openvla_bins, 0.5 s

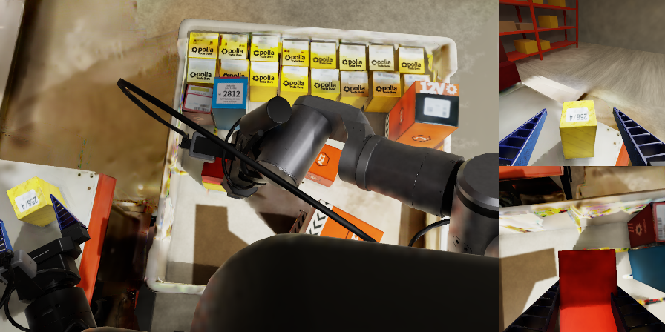R -41 4 939, -44 13 89, 18 -96 23, 57. L -364 76 837, -44 -83 34, 89 -44 7, 91. Camera 1014, 0 -23 -97

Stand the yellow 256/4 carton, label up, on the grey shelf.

128 128 129 129 128 128 253 128 128 128 128 128 128 227
